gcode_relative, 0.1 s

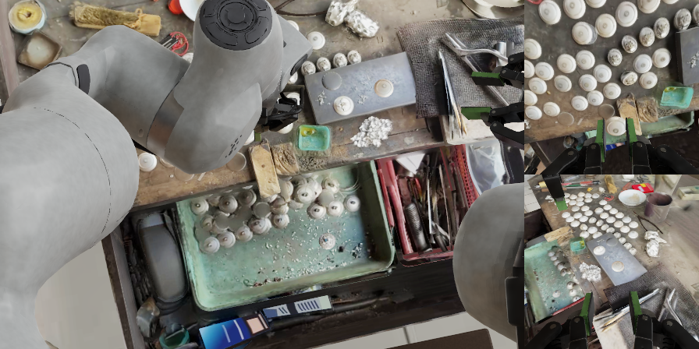R 450 -277 118, 32 77 -55, 93 -38 0, 44. L 438 28 79, 0 0 -100, -5 -100 0, 26. Camera 118 30 1101, 24 -2 -97, -8 -100 0

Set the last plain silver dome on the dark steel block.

T1 G91 G1 X0.0 Y0.0 Z0.0 A0.0 B0.0 C0.0 S44.0
T2 G91 G1 X1.3 Y-2.7 Z-0.1 A0.0 B0.0 C0.0 S0.1
